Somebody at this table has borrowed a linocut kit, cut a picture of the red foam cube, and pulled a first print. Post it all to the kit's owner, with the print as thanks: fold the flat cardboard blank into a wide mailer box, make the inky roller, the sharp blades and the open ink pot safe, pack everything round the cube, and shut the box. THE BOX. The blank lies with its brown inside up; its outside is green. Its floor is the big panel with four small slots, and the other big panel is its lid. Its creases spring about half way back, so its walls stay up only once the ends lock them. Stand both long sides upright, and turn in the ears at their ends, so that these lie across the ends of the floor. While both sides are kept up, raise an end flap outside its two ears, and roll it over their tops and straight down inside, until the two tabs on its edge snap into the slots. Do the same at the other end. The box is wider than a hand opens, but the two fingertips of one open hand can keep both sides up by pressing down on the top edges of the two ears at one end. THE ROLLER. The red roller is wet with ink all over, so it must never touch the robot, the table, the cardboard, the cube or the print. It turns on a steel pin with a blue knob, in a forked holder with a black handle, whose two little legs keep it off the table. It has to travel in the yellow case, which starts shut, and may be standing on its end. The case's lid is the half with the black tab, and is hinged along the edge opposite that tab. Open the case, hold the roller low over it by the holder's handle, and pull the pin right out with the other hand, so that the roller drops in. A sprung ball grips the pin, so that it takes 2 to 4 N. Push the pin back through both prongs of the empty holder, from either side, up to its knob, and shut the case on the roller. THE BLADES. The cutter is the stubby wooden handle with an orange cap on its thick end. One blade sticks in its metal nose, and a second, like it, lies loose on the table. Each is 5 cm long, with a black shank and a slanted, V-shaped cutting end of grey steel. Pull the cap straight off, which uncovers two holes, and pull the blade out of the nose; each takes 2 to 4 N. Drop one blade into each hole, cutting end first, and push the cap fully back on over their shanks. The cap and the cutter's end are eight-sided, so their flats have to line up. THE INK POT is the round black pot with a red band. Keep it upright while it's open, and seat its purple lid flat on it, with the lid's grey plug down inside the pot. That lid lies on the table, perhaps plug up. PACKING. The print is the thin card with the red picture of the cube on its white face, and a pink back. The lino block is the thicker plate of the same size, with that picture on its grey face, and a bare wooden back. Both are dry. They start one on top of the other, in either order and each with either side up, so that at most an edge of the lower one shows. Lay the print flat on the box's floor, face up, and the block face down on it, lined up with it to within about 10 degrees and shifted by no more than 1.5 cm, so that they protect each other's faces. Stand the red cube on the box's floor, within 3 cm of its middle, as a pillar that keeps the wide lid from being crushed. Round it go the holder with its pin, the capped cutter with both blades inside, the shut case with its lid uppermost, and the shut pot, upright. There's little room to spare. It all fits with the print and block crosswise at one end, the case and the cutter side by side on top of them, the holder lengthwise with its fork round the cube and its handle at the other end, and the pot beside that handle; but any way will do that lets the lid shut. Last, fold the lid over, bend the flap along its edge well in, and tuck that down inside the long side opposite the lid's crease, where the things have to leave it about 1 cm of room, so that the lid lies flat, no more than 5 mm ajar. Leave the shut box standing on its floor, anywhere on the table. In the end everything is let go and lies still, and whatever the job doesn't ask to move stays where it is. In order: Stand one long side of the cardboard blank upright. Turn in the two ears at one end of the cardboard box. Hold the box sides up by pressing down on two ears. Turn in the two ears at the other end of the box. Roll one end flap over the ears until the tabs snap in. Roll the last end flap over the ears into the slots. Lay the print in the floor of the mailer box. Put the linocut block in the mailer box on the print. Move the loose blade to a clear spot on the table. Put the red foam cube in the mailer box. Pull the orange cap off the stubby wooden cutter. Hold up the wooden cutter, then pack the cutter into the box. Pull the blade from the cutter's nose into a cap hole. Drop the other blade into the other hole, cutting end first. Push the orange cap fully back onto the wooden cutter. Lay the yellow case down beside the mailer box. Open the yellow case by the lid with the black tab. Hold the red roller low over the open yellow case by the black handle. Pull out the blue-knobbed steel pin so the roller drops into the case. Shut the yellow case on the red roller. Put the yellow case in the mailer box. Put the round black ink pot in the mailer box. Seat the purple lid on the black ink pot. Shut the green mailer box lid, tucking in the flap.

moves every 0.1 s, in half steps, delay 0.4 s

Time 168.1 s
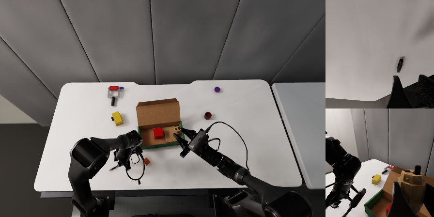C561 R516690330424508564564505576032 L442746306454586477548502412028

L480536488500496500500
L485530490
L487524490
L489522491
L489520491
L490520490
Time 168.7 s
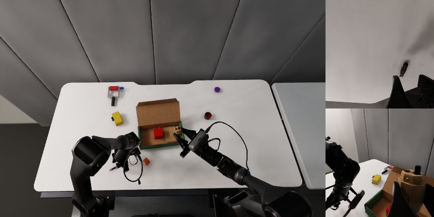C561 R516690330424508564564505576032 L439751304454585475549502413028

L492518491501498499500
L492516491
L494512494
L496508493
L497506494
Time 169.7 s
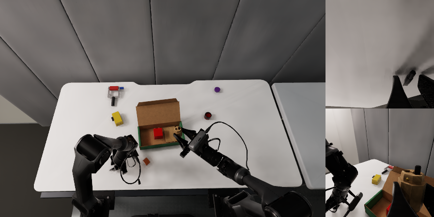C561 R516690330424508564564505576032 L437755303454586476551502414028

L501504499
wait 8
L499502499500500500473
L499502499500500500473
L500502500500500500487
L501502499499500499494
L503502500499500499494
L503502500499500499494
hold
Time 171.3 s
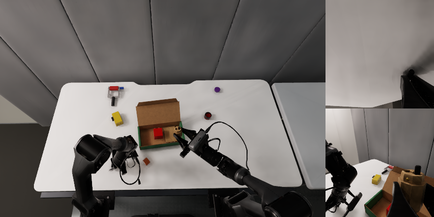C561 R516690330424508564564505576032 L436755302454585476551502414007

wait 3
L504464501512488483494
L508428503525474465494
L527398516536470451494
L539386523540472447494
L559384535542482443494
L569384539543486441494
L574384542541492444494
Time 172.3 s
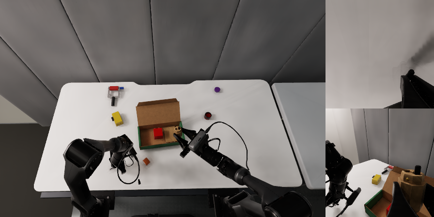C561 R516690330424508564564505576032 L438748303471594482560503420007

L577380545541494444494
L578374549539498445494
L578372549538500447494
L578370549535502450494
L578368549533504451494
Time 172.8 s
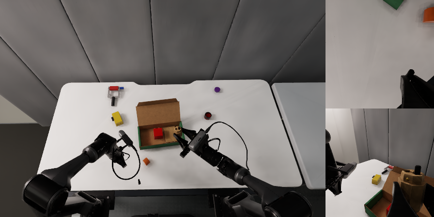C561 R516690330424508564564505576032 L452728311509599508568499427007

L578366547530506454494
L580366542530508454494
L589370534528514457494
L599376527523518458494
L611386515519524459494
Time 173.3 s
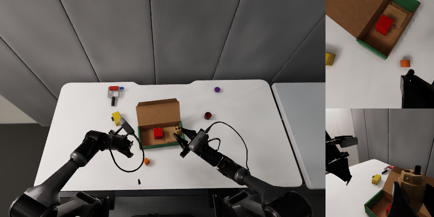C561 R516690330424508564564505576032 L470706322543585529566492425007

L620398506515526461494
L624404499513528462494
L626404498511528462494
L613410496510524465494
L601414495508522468494
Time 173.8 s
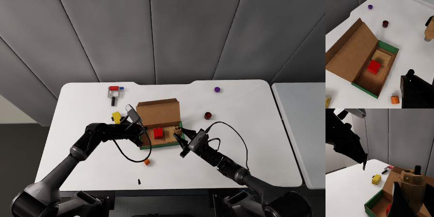C561 R516690330424508564564505576032 L491687328567567532553486417007

L574428493508516473494
L555438491506512480494
L533464491506508486494
L519486490506506492494
L509488489504506493494
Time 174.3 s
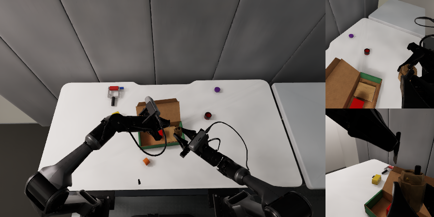C561 R516690330424508564564505576032 L510677330582552524540480410007

L506486486503506494494
L506482486501504496494
L504480487
L504480487
L505480485501504496494
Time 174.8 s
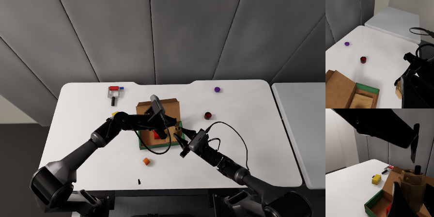C561 R516690330424508564564505576032 L514677330584549524537480409007

L503482486
L502482490
L500486492
L500490494
L501492496
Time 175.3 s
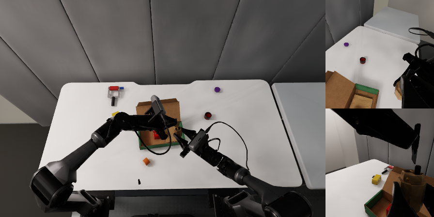C561 R516690330424508564564505576032 L514676330584548524536481409007

L501496499
hold
hold
hold
hold
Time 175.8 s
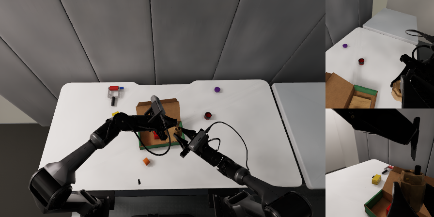C561 R516690330424508564564505576032 L514675329585547523535480409007

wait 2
L499506499499502501494
L497512497496502501494
L496516499
L496518501
L494520503494498503494
L494522503496498504494
L494520503496498504494
L494520503
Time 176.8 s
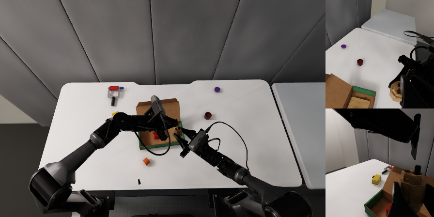C561 R516690330424508564564505576032 L515674328586546521534479408007

L494520503
L494520503
L496516504
L497512503
L497508503
L499506501
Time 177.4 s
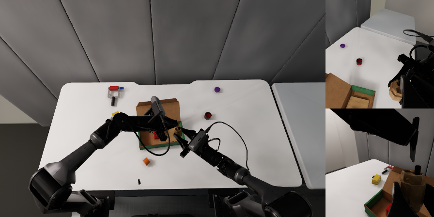C561 R516690330424508564564505576032 L514675328586547521534479408007

hold
hold
hold
hold
L501502501
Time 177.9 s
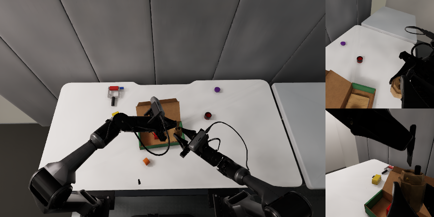C561 R516690330424508564564505576032 L514677328585548521535478409007

hold
L501508501
L501512499
L503510500
L503510500
L504510501
L504508501
L504502501
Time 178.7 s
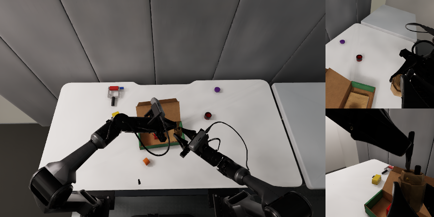C561 R516690330424508564564505576032 L514679328585549520535478409007

hold
hold
hold
L503498500
hold
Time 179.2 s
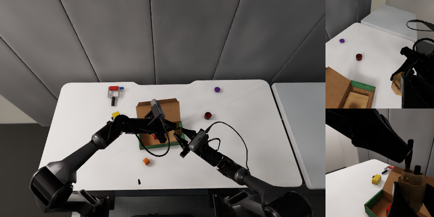C561 R516690330424508564564505576032 L514681328585549520535477409007

hold
hold
hold
L500498500499500499514
L500498500499500499512
L500498500500500500508
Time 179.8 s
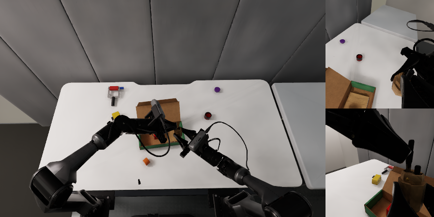C561 R516690330424508564564505576032 L514681328585548521535478409007

hold
hold
hold
hold
hold
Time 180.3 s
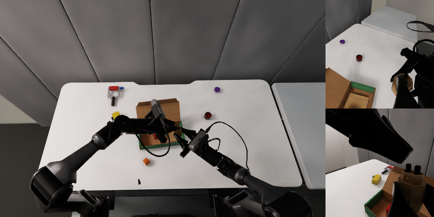C561 R516690330424508564564505576032 L514680328585548521535478409018

hold
hold
hold
hold
L468494492506488503500
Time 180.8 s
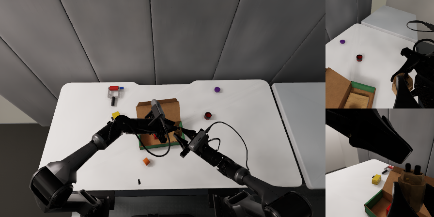C561 R516690330424508564564505576032 L514681328585548521535478409018

L435488485511474506500
L424528476508470511534
L430570473501472518534
L441606471497476523520
L445616469495478524500
L447614471498480524500
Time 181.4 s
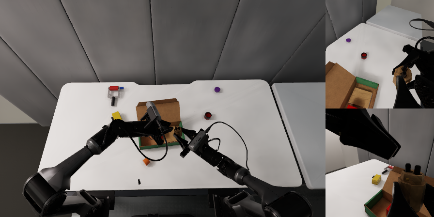C561 R516690330424508564564505576032 L505682325580551533546484413040

L448612472500482523500
L448610472501486521500
L450610471501488521500
L450610471501492521500
L450614471498492521500
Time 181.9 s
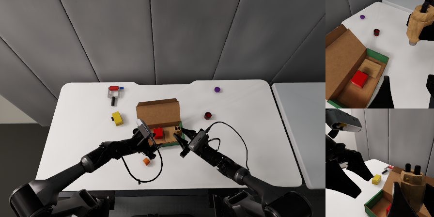C561 R516690330424508564564505576032 L493707318564566540560491420051

L448618469495494521500
L450618468493496521500
L455606471490498518500
L461594471488498514500
L469568480490498510500
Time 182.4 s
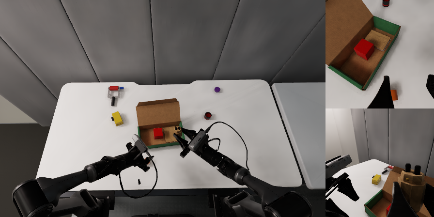C561 R516690330424508564564505576032 L482730312550576542566499425051

L476550487493496507500
L485528493
L490514496
L492506497
L492506497
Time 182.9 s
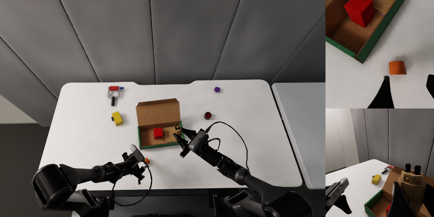C561 R516690330424508564564505576032 L476745307542583537565500424051

L492506497
L492506497
L493504498
L497504500
L497502500
